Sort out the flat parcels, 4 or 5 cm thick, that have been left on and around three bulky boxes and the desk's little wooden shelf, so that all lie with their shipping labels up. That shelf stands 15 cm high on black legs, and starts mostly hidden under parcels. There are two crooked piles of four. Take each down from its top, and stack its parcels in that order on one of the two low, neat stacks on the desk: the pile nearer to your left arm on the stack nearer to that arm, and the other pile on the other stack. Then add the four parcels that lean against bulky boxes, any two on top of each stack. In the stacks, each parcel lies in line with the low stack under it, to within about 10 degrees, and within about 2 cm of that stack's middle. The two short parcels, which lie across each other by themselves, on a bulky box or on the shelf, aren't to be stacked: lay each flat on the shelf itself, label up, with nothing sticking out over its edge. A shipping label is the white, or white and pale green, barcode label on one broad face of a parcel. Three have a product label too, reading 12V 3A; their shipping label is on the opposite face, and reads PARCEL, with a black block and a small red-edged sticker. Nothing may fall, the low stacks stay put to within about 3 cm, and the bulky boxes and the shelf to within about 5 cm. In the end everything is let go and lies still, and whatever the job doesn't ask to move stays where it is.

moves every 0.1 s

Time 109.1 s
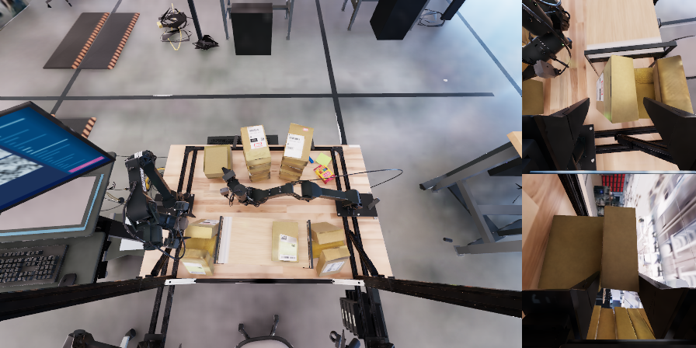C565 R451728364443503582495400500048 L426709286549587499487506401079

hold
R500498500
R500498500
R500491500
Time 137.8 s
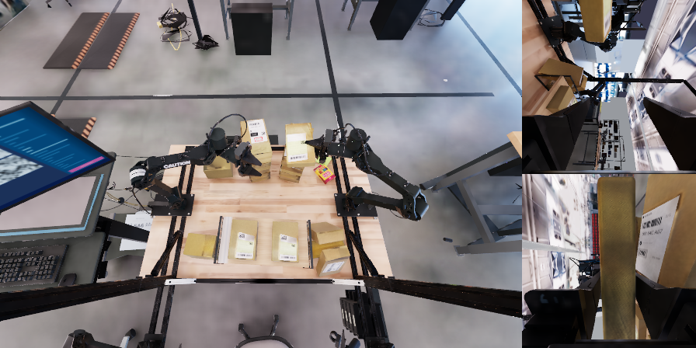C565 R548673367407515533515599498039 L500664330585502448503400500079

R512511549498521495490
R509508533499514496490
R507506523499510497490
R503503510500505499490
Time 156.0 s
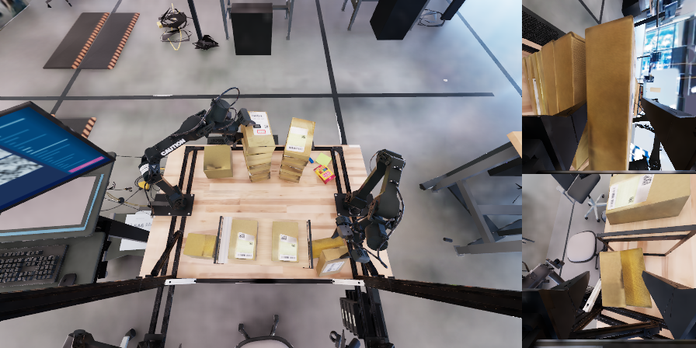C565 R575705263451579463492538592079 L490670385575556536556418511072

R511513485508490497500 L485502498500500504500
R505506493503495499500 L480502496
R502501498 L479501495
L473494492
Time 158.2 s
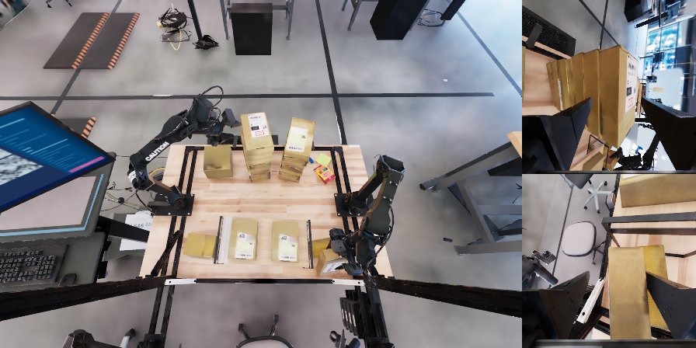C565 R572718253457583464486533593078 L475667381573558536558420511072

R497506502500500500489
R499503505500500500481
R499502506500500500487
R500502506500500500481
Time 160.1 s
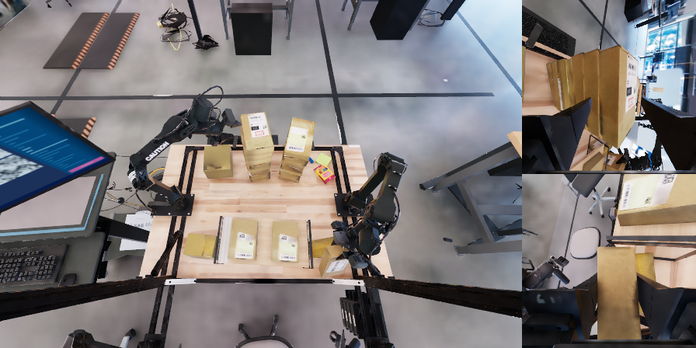C565 R571705258456580459486539591043 L475667381573558536559420511073

R503430517487495507490
R500426528494491518490
R496429536501489526490
R488440544516489534490
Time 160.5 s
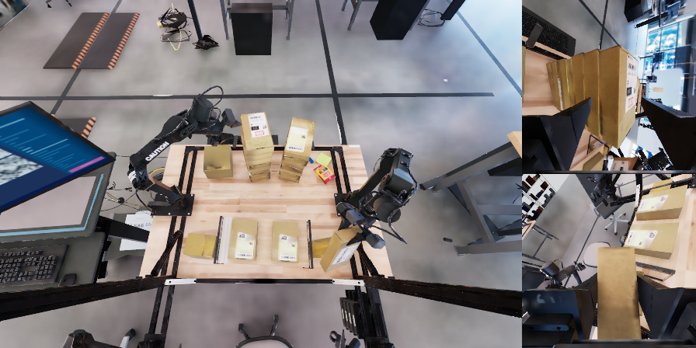C565 R570674270443564448464538585043 L475667381573558536559420511073

R482450548527491538490
R477463550537495535490
R476470550540499531490
R476476551542503524490
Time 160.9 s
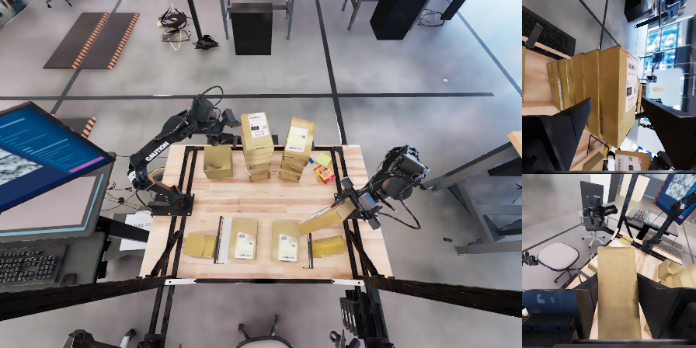C565 R561660290420553473453473584043 L475667381573558536559420511073

R475479552544506519490
R476482555546511512490
R476485556547514507490
R476488562544521501490
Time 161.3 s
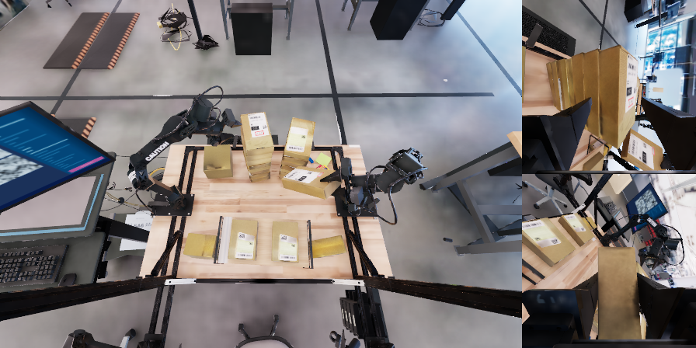C565 R552653312412545518471421554043 L475667381573558536559420511073

R476491567542526497490
R478497573529535495490
R479503577518542497490
R481508577510542501490
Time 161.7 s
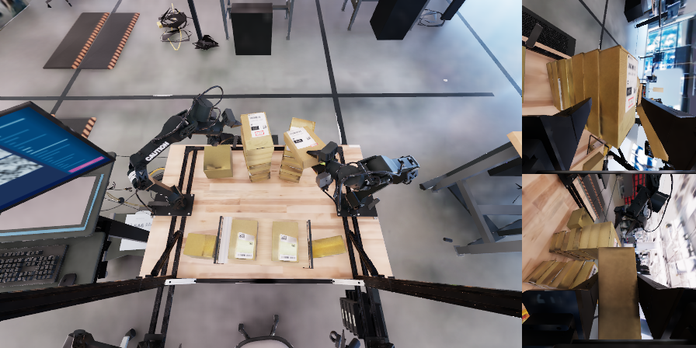C565 R543653342438534571486406532043 L475667381573558536559420511073

R483510576507538503490
R487511564504529504490
R490511554503523503490
R494508536502515502490
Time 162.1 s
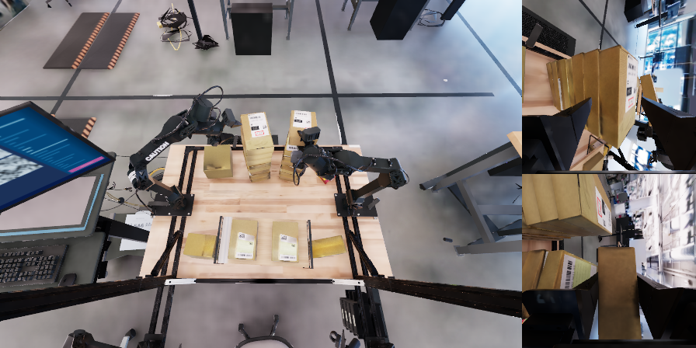C565 R538658367469527591502404529043 L475667381573558536559420511073

R496506525501509501490
R499502511501504501490
R500500504
hold
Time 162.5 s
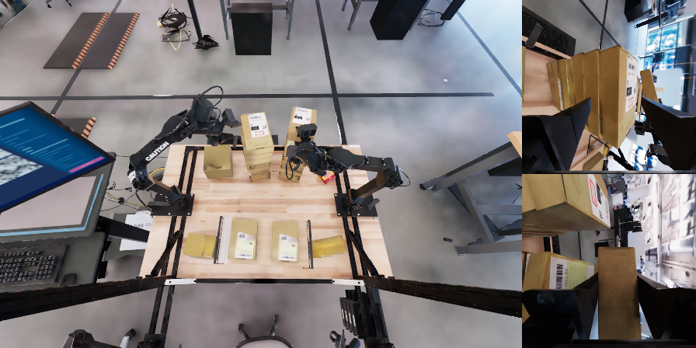C565 R537659371474526593504404527043 L475667381573558536559420511073

hold
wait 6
R501506499500498500490
R503511498500497501490
R502515498
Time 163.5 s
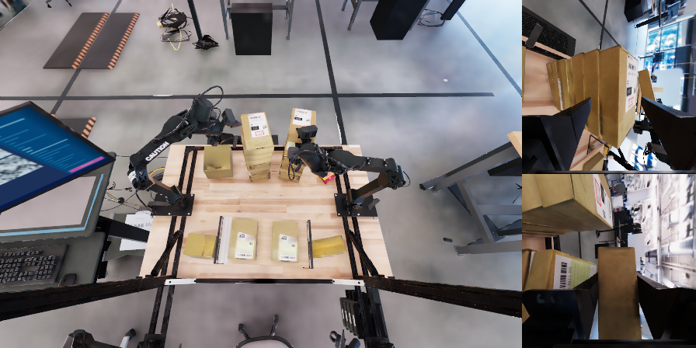C565 R538662371472525593504404527043 L475667381573558536559420511073

R501515499
R500511500500500500514
R500505500
R500507501494500501511
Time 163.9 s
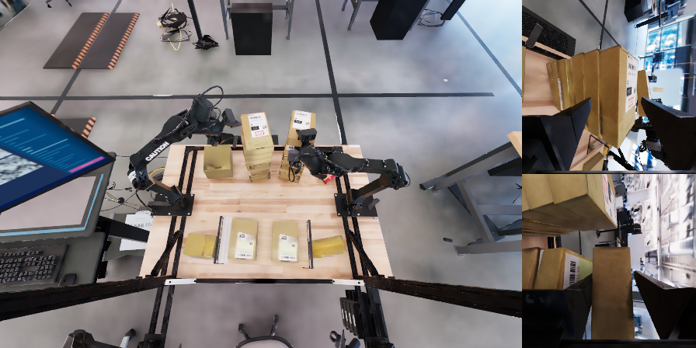C565 R538665371472526592504404528055 L475667381573558536559420511073

R500510502489500503500
R501512503484500505513
R500514503482500504513
R501512502483500504513
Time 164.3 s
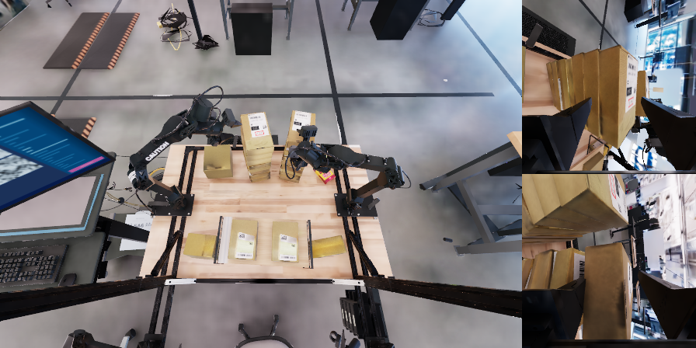C565 R539670372470544585510413548069 L475667381573558536559420511073

R500511501485500504506
R497506493492499502500
R495503485
R494501479
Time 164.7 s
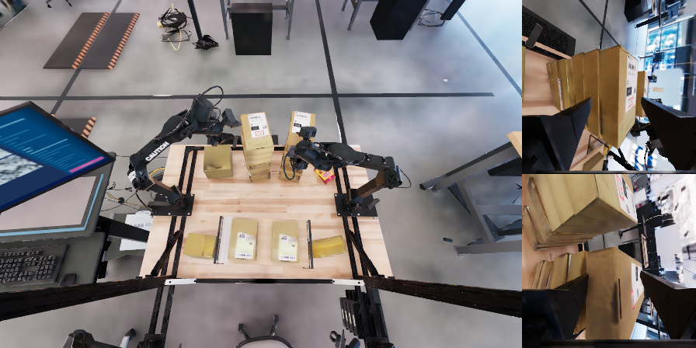C565 R538672368469551580512418556073 L475667381573558536559420511073

R494500478
R498493473
R502488468
R503491479
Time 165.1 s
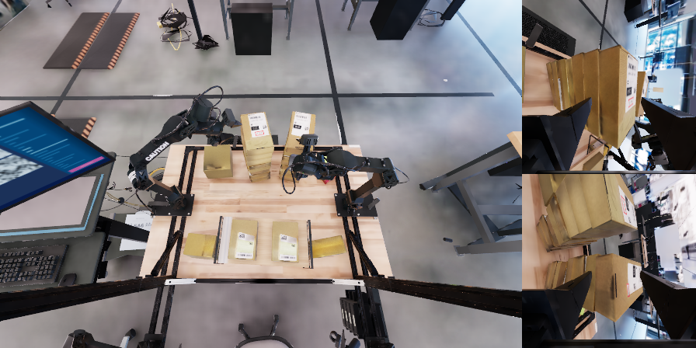C565 R537669358469551580513418556073 L475667381573558536559420511073

R501498494
hold
hold
hold
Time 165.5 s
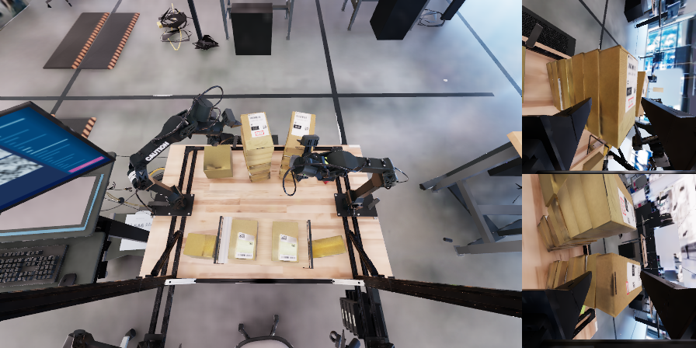C565 R537669357469550581512418556073 L475667381573558536559420511073

hold
R503496491500500500505 L494492496
R506491483500500500505 L487485493
R508489482500501501506 L479475489500500500505
R507491485 L475472487500500500505
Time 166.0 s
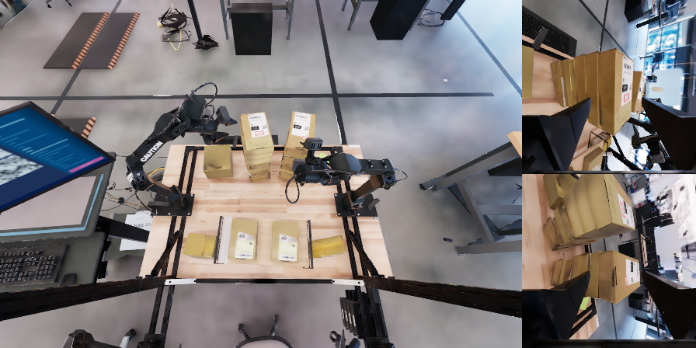C565 R539666351469551581513418556079 L469660379573559536559420512075

R503495492 L479476489500500500505
R501498497 L485484492
R500500501 L493492496
R500500500 L498498499
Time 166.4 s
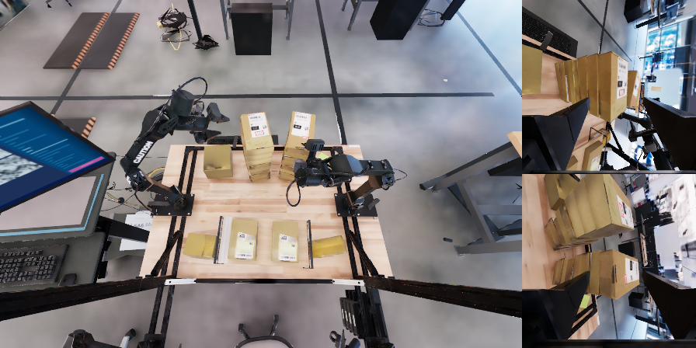C565 R540665350470550581514418556079 L464654376573558536559420512079

hold
hold
hold
hold
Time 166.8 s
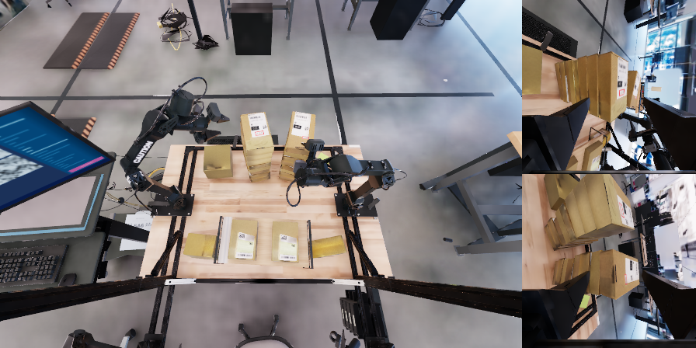C565 R540665350470550581513418556079 L464654376573558536559420511079

hold
hold
hold
hold
